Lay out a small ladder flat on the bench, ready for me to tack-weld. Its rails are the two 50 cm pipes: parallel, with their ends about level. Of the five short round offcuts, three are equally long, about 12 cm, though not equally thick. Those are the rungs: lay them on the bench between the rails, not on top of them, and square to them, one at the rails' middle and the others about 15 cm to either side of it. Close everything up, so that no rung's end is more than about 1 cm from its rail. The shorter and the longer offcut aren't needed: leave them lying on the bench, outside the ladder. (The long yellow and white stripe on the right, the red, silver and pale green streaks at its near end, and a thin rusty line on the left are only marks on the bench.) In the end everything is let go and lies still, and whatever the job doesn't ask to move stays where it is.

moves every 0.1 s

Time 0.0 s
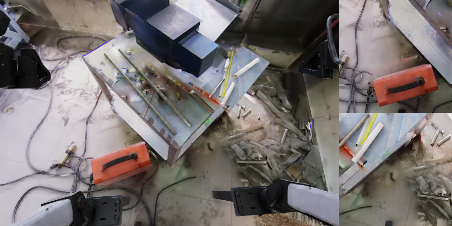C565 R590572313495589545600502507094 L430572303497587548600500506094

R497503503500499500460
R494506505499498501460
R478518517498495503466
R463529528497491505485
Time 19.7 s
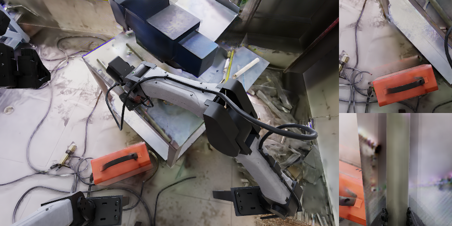C565 R471648329478594525576500565014 L430572303497588548600500506094

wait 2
R501499500500501499517
R501500500500501499517
R501499500500500499514
hold
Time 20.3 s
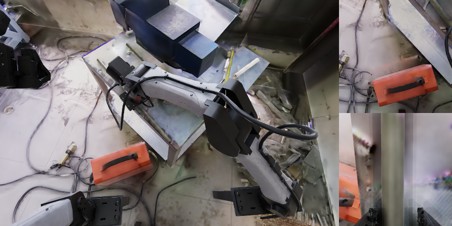C565 R472648330479594526576499564029 L430572303497588548600500506094

R498499499
R498499499
R496490501500499502500 L502502499501500500460
R494481502502499504500 L503504498502501500460
R491453504505499509500 L513512492507503501463
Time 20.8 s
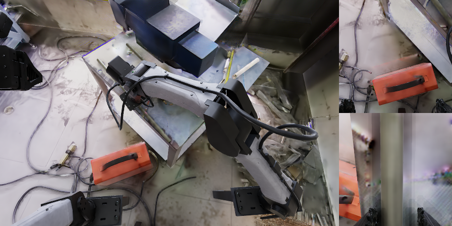C565 R472647329480595525576499564029 L430574302497588547600500506051

R488426507509499514500 L523517488513506502482
R495403506511501517500 L538519486520510500491
R504394504512502519500 L545516491525511498500
R530423499507507514500 L553516502524512492500
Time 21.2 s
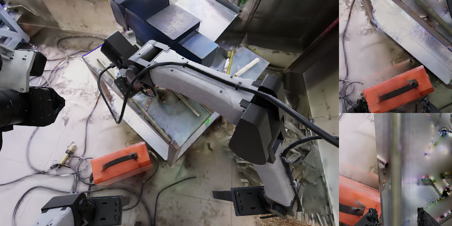C565 R471624330469589534576503564029 L441583294502583556600500495038

R551457496502511508500 L560517512521513488500
R570488498497515505500 L566517522513512485500
R578499502496518504500 L573518526507512484500
R580496502497519506500 L578517531503510486500
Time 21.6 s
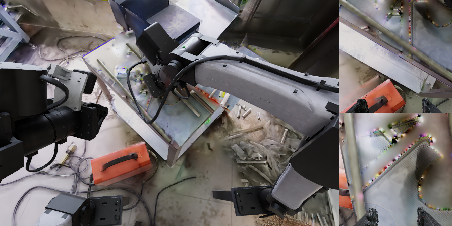C565 R495616326474590535584504553029 L463593295524575562596491474038

R576489502498519508500 L582520534499508489500
R575487501500518509500 L585523540497505494500
R576490500500518509500 L586523544499503498500
R578494498500517507500 L589515552505503500500
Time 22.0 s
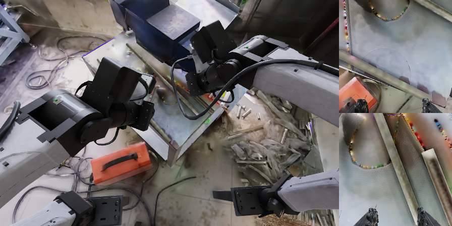C565 R529613325482591537595507530029 L494609303534583545590484460038

R578496498500517506500 L593506561510503501500
R580497497500516504500 L597507570514504501500
R582500494499515502500 L599511574516505502500
R585502491497514499500 L599515579517507502500
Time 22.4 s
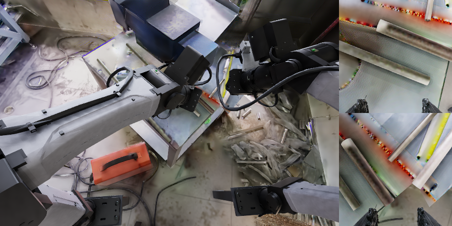C565 R555611325488590541599510507029 L522616319534582546587490453038

R585504488495513497500 L600516583518509502500
R585505486493512496500 L590515579518510502500
R585506484491512495500 L579516571517510502500
R573506484490509496500 L550511547512507502500
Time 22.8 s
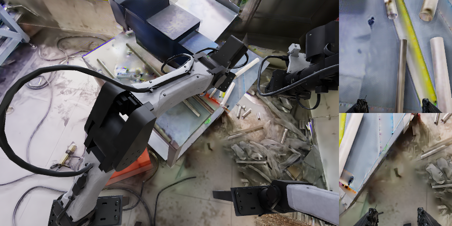C565 R591611321504593536598504480029 L556625347540574554582498442038

R562503487491507497500 L528507527508505504500
R539502495494502499500 L508506508503503505500
R522504500495498500500 L502504503502501505500
R507506501496496501500 L500507500501500504500
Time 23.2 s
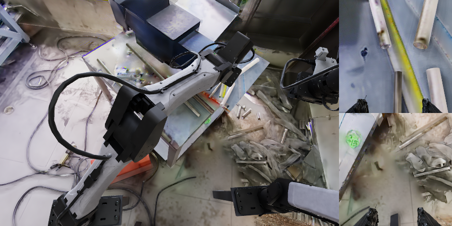C565 R605611318509595530596500471029 L561624352542571556580501440038

R501505504497495501500 L499508500501500504500
R499504505499496501500 L500508500501500504500
R499503506499496502500 L500508500501500504500
R499503506500497502500 L501507500
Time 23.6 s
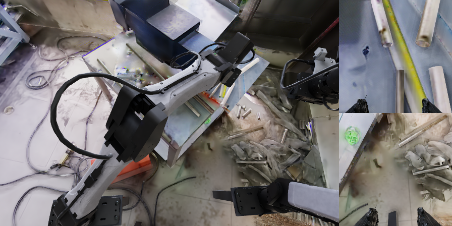C565 R605611318509595529596499473029 L561626352540572556580503440038

R499503506500497502500 L501506500
R499503505500497502500 L500502500
R499501504
R500500504 L500498501
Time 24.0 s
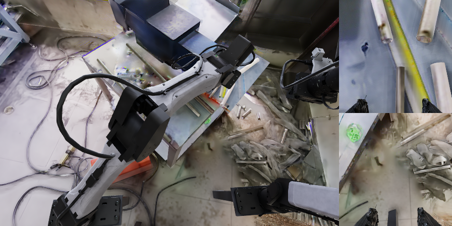C565 R605612318507596528597500475029 L561627352539573556579505439038

R500499503 L500498501
R500499502 L500497501
R500499502 L500498501
L500498501
R501500502
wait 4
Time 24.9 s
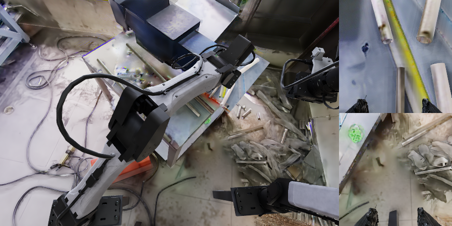C565 R605612319506596528597501476029 L561627352539573557579505439038

hold
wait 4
L500510498499500500500
L500521496497500502500
L499537494495499504500
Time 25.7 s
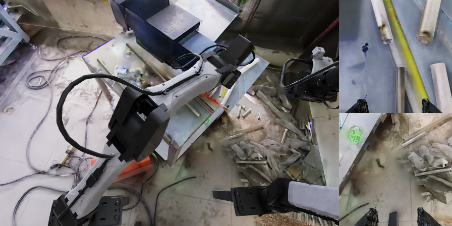C565 R605612319506595529597501476029 L561627352539573556579505439038

L497552491494499506500
L496558491493499507500
L496555491493499507500
L498541493495499505500
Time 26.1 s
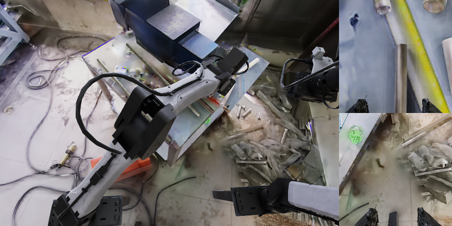C565 R605612319506595529597501476029 L559641350534578552579506439038

L499528494497499503500
L500516495
L501511495
L501511495
L501511495
L501511496
L500512496
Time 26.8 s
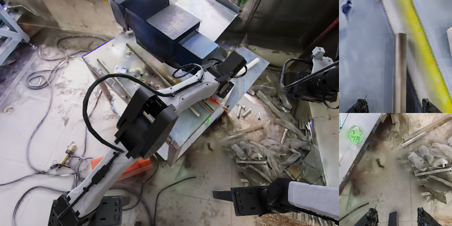C565 R605612319506595529597501476029 L559644350533579551579506439038

L500511496
L499510497
L499506499
L499503500
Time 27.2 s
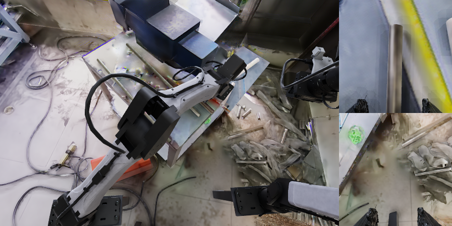C565 R605612319506595529597501476029 L560646349532580551579506440038

L499502500
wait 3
L500502500
L499503500
L499502500
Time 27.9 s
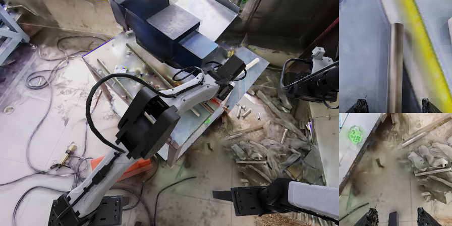C565 R605612319506595529597501476029 L560646349532580551580506440038

L499500500
L499501500499500501462
L499501500499500501462
L499500500499500501486
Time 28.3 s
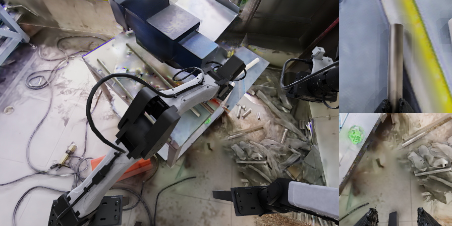C565 R605612319506595529597501476029 L560646349532580551580506440009

L499500499499500500492
L499500499499500500492
L499500499499500500492
L500491500500500499492
L501482501501500498492
L503453503505500494492
L505425505508500490492
L502409495510501488492
L499395486513502485492
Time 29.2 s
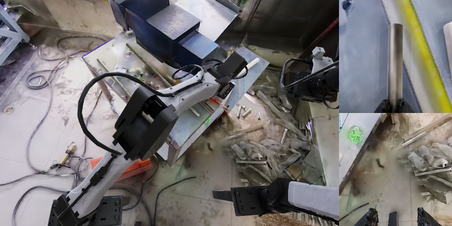C565 R605612319506595529597501476029 L559643348533579552580506440009

L488408465512503485492
L483428449511504484492
L473449443510505486492
L469459447510506485492
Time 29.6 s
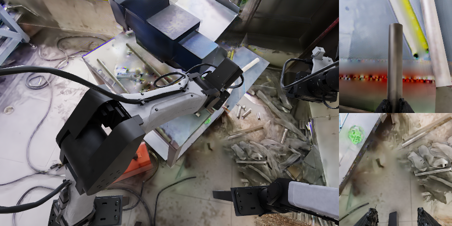C565 R605612319506595529597501476029 L547630329538577552578505437009

L463458466512506484492
L460454479513507484492
L457453498514508485492
L450456512515509487492
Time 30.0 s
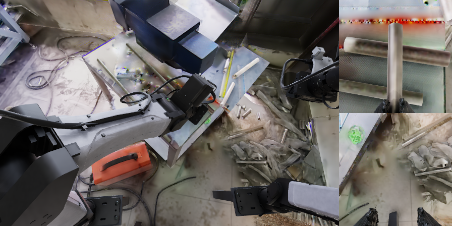C565 R605612319506595529597501476029 L531628319542574553576503435009

L442462529515510491492
L439467536514512495492
L435478550511514499492
L432489559508516502492
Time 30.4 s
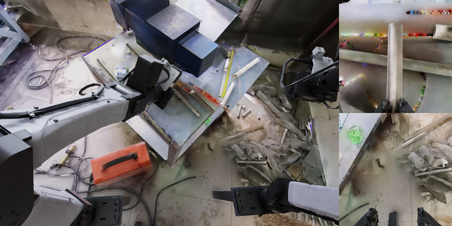C565 R605612319506595529597501476029 L502626334542571557577506436009

L440504560503517503492
L450519558497518504492
L473518533496517502492
L490509514497515500492
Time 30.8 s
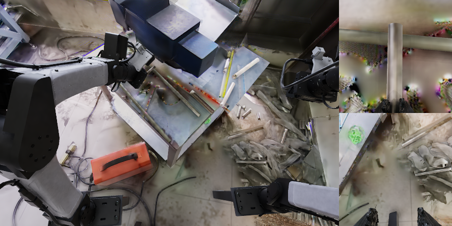C565 R605612319506595529597501476029 L482635354540576551573508432009

L503495499500513498492
L510486498502511497492
L509485499503508496492
L509486499503507496492
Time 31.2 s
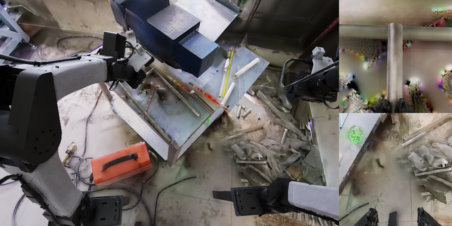C565 R605612319506595529597501476029 L482636354542577548569507428009

L508486499503506496492
L508486499503506496492
L507487500503505496492
L505488501503503497492
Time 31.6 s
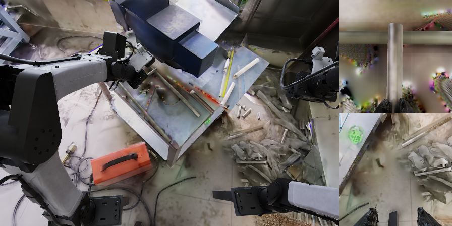C565 R605612319506595529597501476029 L484635353546576546566506425009

L502489501502502498492
L501491502
L500491502
L498494501
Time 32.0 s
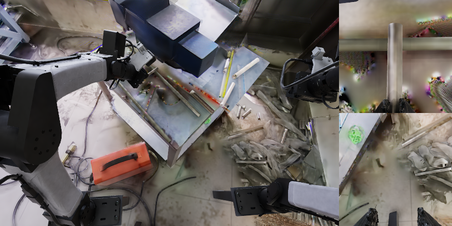C565 R605612319506595529597501476029 L485634353548575546565506424009

L498495500
L498495500
L498496500
L498497500
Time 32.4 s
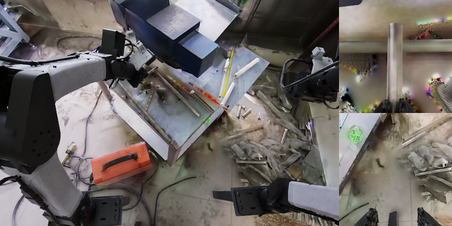C565 R605612319506595529597501476029 L484633354548574547565506424009

hold
L499502500
L499502499
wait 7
L499510498498499501492
L498519496496499501492
L497530493493500502492
L496540491491500502492
L496545490490500502492
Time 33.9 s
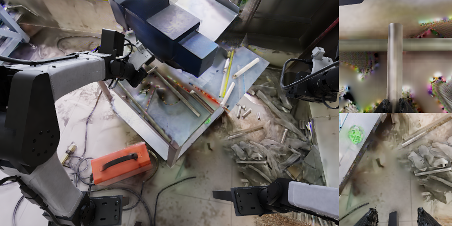C565 R605612319506595529597501476029 L484633354547575547565506424009

L497547489489500502492
L498541490491500502492
L499533491493500502492
L499528492494500501492
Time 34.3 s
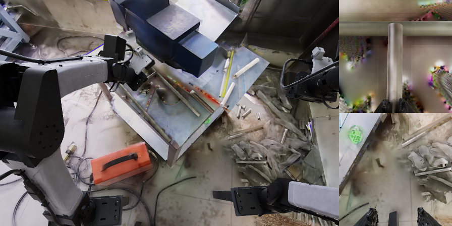C565 R605612319506595529597501476029 L483639352547577543565503424009

L499527493494500501492
L499526493494500501492
L499526494494500501492
L499526494494500501492
L499526494494500501492
L499521495496500501492
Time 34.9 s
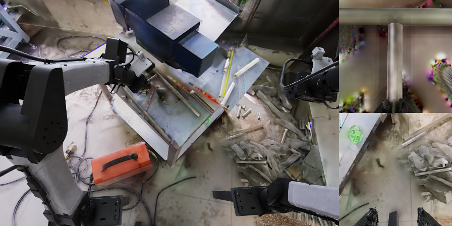C565 R605612319506595529597501476029 L483644351546579540565500424009

L500511496
L500503499
L501499502
L501499503
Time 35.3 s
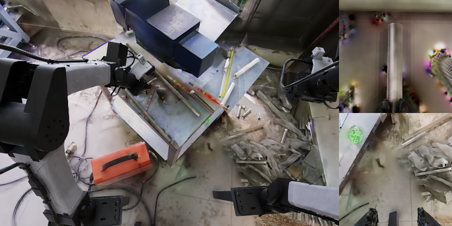C565 R605612319506595529597501476029 L483646350546580538565499424009

L501499503
hold
hold
hold
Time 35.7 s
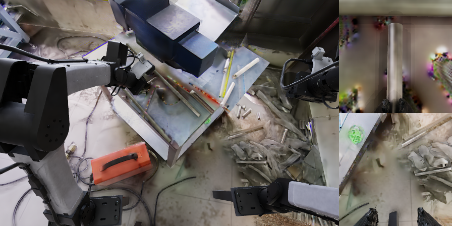C565 R605612319506595529597501476029 L483645351546580539565500424009

hold
hold
L500501499499500500523
L500501499499500500523
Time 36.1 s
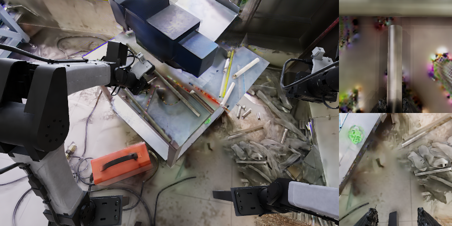C565 R605612319506595529597501476029 L483645351546580539565500424022

L500501499499500500517
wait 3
L500491501502500500500
L501482503504500500500
L504453506510498498500
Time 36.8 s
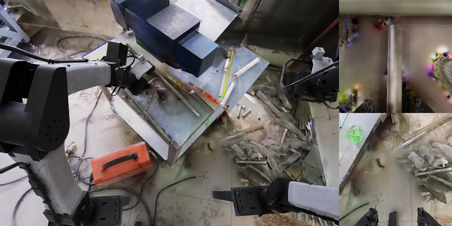C565 R605612319506595529597501476029 L483645351546580539565500424030

L508425509517496496500
L521415505517485493500
L535418498514476489500
L553447489504464485515
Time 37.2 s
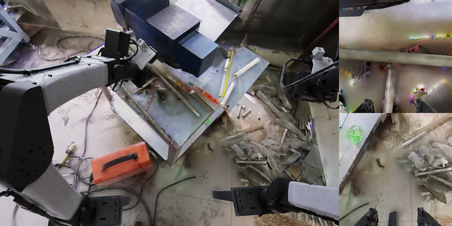C565 R605612319506595529597501476029 L491626350545571554573504432034

L558471485495454481515
L557484485490445478508
L553484487489439477500
L550483491490436477500
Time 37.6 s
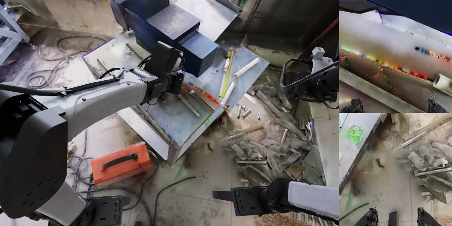C565 R605612319506595529597501476029 L513624342535572559591487462045

L548485492489435478500
L544495486487434480500
L539503481485435483500
L528509480486440488500
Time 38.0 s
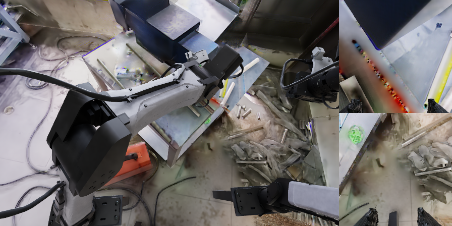C565 R605612319506596529597501476029 L538621338518575564592463516045

L517513478488446493500
L497511482491459499500
L485507485494470503500
L476502489497481506500
